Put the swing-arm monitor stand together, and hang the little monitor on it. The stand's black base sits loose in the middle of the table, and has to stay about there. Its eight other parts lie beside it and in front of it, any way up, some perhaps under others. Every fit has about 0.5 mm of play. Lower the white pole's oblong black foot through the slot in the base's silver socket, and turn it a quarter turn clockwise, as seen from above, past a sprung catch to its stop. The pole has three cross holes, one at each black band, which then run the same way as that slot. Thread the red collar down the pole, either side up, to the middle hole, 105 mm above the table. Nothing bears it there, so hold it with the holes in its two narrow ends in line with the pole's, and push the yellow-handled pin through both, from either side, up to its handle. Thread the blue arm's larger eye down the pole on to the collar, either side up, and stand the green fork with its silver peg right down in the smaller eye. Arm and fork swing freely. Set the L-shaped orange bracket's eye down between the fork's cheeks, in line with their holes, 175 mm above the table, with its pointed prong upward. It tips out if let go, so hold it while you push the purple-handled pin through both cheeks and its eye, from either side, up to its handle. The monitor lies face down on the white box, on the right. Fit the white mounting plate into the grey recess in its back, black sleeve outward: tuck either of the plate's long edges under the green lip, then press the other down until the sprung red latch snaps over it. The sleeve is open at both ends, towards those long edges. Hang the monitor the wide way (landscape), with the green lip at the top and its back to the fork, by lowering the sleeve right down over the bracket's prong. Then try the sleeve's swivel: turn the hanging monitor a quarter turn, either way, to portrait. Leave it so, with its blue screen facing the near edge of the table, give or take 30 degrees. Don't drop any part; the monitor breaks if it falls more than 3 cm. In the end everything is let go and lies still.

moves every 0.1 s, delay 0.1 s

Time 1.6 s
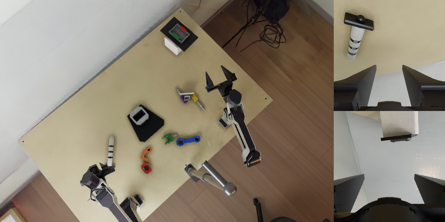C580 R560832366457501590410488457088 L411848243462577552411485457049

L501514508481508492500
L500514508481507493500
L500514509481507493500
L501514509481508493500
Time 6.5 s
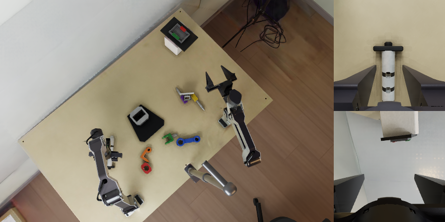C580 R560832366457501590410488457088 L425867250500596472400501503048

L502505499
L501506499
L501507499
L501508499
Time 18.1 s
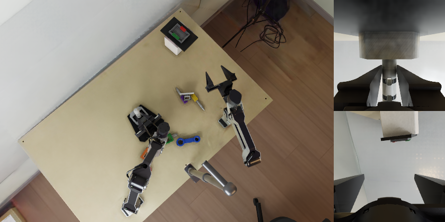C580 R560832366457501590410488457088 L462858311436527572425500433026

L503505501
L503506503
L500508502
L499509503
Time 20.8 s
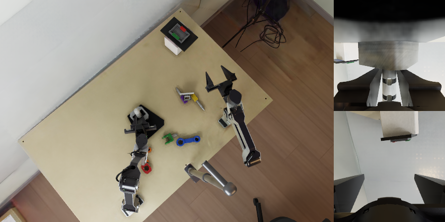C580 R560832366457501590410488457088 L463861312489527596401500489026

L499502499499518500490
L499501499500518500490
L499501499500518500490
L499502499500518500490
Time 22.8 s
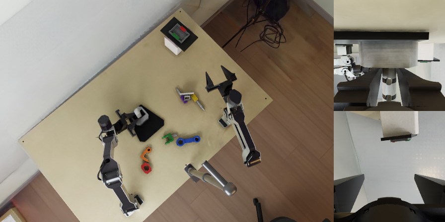C580 R560832366457501590410488457088 L465860310578527556442500581026

L500502498
hold
hold
hold
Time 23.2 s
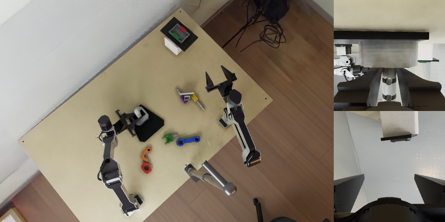C580 R560832366457501590410488457088 L465860310578528556442500581026

R498500499497499501494 L500501499500501500514
R495501498493498503494 L500501499500501500512
R491501496489497505489 L500500500500500500510
R488502495485497505492
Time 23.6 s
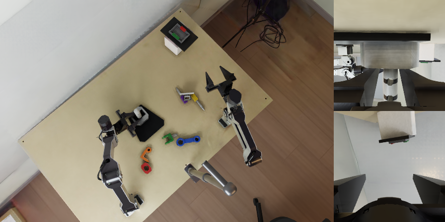C580 R559832365455505589412482457081 L465861310579528555443500582037

R486502493483497505487 L492497495
R485502492481496505491 L485494489
R484502491480497503490 L482492484
R484502490480498502494 L484488482500498500500
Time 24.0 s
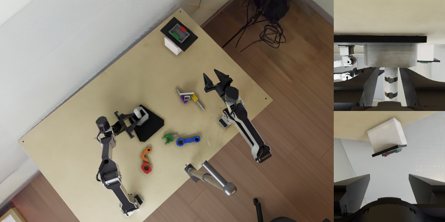C580 R554833362451521584415465460067 L462861307579528555443500582037

R482502488480497501500 L490490484
R483502488480499499500 L493491488
R482501486480500497500 L497494494
R480500484480500495500 L498496498
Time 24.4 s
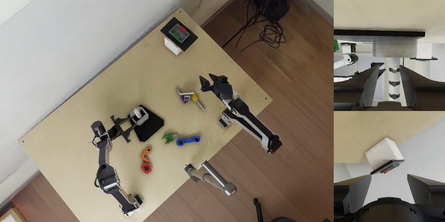C580 R548834357449542575417453470063 L458858302578528556442501581037

R478499481481501492500 L499497499
R477498479482502490500 L499498499
R475502475486502486500 L499498499
R475506473491503482500 L499498499
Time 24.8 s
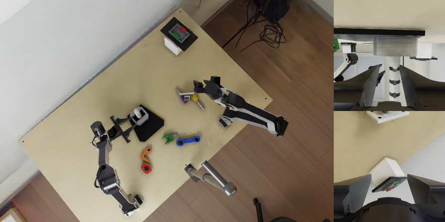C580 R540833349456564564412454486063 L458858302578528556442501581037

R482507482496501486500
R486515485501500486500
R488522482505503484500
R489520483504500486500
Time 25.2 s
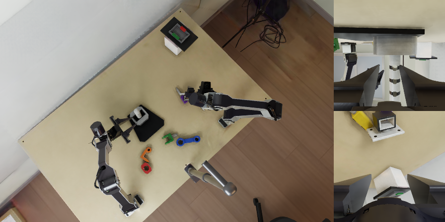C580 R534836342471572563405469492063 L458858302578528556442500581037

R492524486506500485500
R494527486508502486500
R494526486506500486500
R496524489505500487500
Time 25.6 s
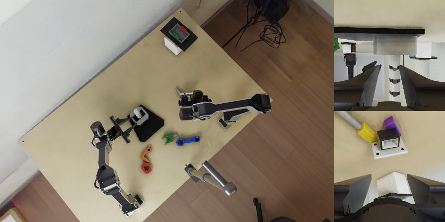C580 R531845336484570569401486491063 L458858301578528556442500581037

R497520491506501489500
R496519491505500490500
R497514494504500492500
R498511496503501494500
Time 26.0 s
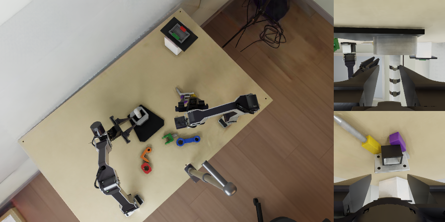C580 R530851332492568573400497492063 L458858301578528556442500581037

R498509496503501495500
R498508496502500495500
R498507496502500496500
R499506497502500497500
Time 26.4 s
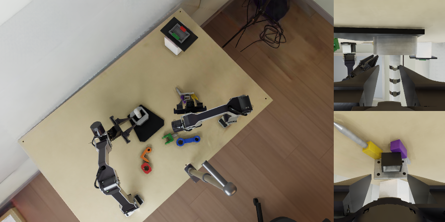C580 R530855331497566575400504493063 L458858301578528556442500581037

R498506497502500497500
R498506497502501497500
R498505497502500497500
R499502499
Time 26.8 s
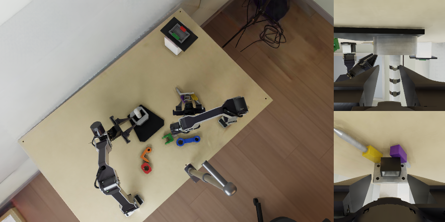C580 R529858329500564577400508494063 L458858301578528556442500581037

hold
hold
hold
R499503505
R499507510501500500500
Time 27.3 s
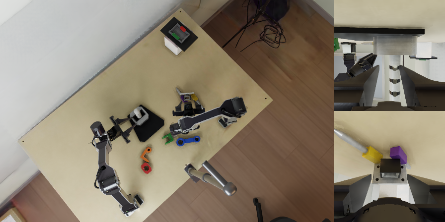C580 R529858329501563577401509493063 L458858301578528556442500581037

R500509511502500501500
R502508508
R502507507
R501506507
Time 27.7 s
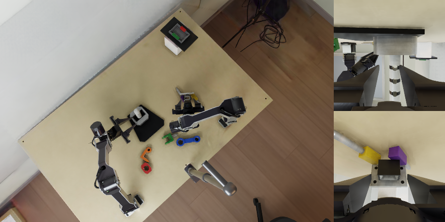C580 R528860332500562579401509493063 L458858301578528556442500581037

R501506507
R501506507
R502505506
R502504505
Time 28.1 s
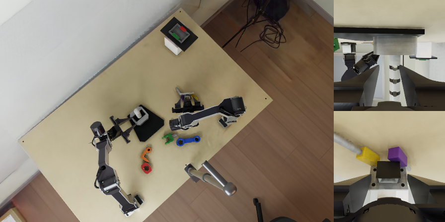C580 R528862334500562579401509493063 L458858301578528556442500581037

R501503503500500500462
R501502502500500500462
R501501502500500500475
R501501501500500500485
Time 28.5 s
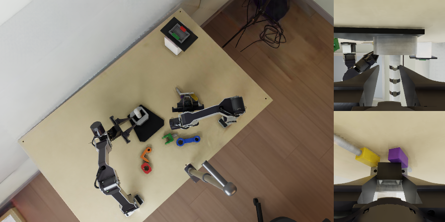C580 R528863335500562579401509493040 L458858301578528556442500581037

R501501501500501500485
R501501501500501500485
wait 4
R500489500
R500478500
R498477504495503505490
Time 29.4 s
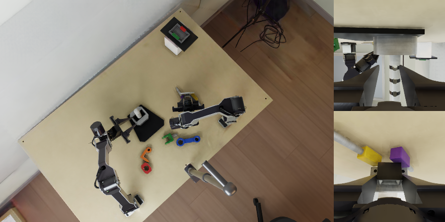C580 R529862336501561579401511493040 L458858301578528556442500581037

R496481508489506510490
R498487512486508511490
R497491512486509513490
R497494513486509513490
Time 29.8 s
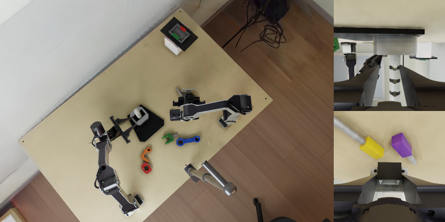C580 R530858339503573569400503502040 L458858301578528556442500581037

R497494513485509513490
R496494514486509513490
R496493514486509513490
R496494514486509513490
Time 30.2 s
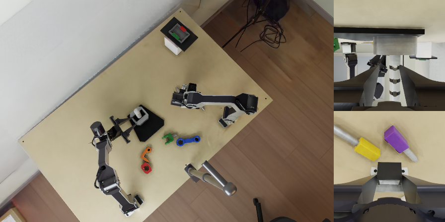C580 R530858344501586551402491516040 L458858301578528556442500581037

R496494515487509513490
R496495515487508513490
R497496515487508512490
R497496516487509512490
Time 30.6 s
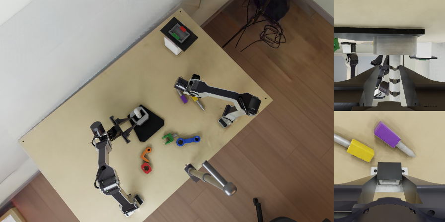C580 R530859348493594532407482531040 L458858301578528556442500581037

R497496516486509511490
R497498516486508511490
R498499516486508510490
R499500515486509510490
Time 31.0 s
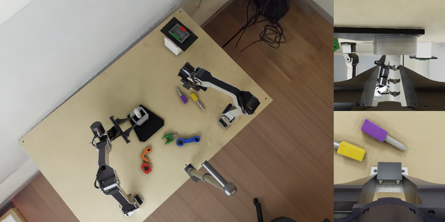C580 R529859354481597514415477547040 L458858301578528556442500581037

R498500515486509510490
R498501515486508509490
R499501515486508509490
R499501515485508509490
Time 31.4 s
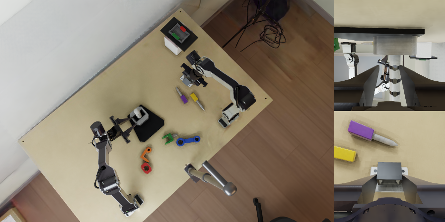C580 R529859359468595497426477563040 L458858301578528556442500581037

R500501515485508510490
R499501515485508510490
R500502515485508509490
R499502515485508509490
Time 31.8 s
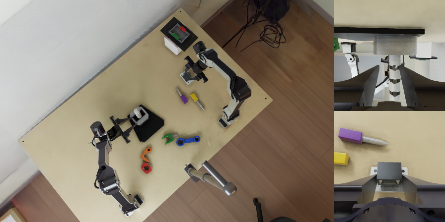C580 R529860364454587483437482576040 L458858301578528556442500581037

R499502515485508509490
R499502515485508510490
R500502515485509510490
R500503514486508509490
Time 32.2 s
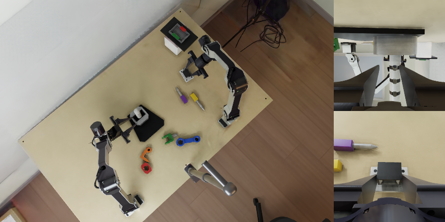C580 R528860370440575472449491586040 L458858301578528556442500581037

R499503513488507508490
R499508508492504505490
R499511504497501502490
R498510502
